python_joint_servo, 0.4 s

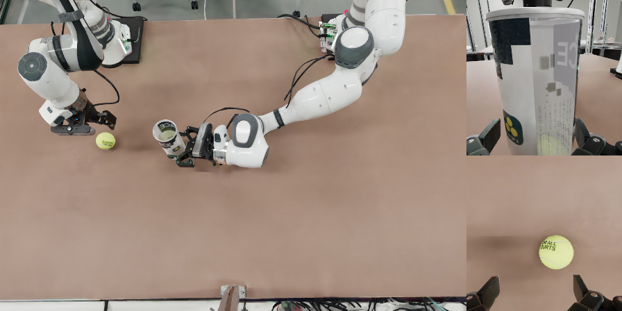R joints 2 -5 7 -148 1 142 10, 432 -455 143, -2 -1 -100, 0 -100 1, 85. L joints -10 92 -69 -67 -24 153 116, 481 -208 94, -21 -96 -19, -98 21 0, 85. Camera 864 34 1031, -34 -2 -94, 1 100 -2
right.servo_j([0.040, -0.095, 0.115, -2.583, 0.010, 2.487, 0.176])
right.gripper.move(0.085)
left.servo_j([-0.176, 1.602, -1.207, -1.174, -0.413, 2.673, 2.025])
left.gripper.move(0.085)

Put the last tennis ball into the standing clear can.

right.servo_j([0.017, -0.038, 0.088, -2.619, 0.014, 2.597, 0.096])
